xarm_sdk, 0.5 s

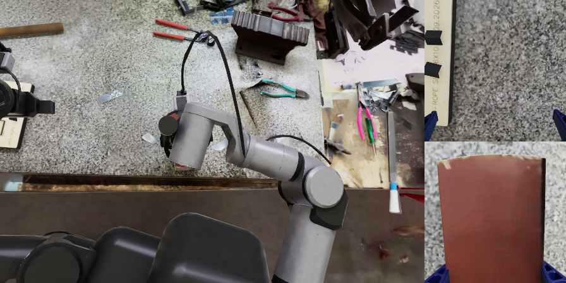R 355 84 60, 27 14 -95, 44 -90 0, 72. L 274 469 130, 24 9 -97, 34 -94 0, 102. Camera 137 47 862, 28 -5 -96, 29 -95 14
right.set_servo_cartesian([355.4, 83.6, 59.5, -179.8, -17.7, 26.2])
right.set_gripper_position(591)
left.set_servo_cartesian([274.0, 469.0, 130.3, 180.0, -14.9, 20.0])
left.set_gripper_position(841)

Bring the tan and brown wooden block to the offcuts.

right.set_servo_cartesian([356.9, 83.1, 59.3, -179.8, -17.7, 25.9])
right.set_gripper_position(823)
left.set_servo_cartesian([279.6, 435.3, 130.8, 179.9, -14.8, 20.9])
left.set_gripper_position(850)
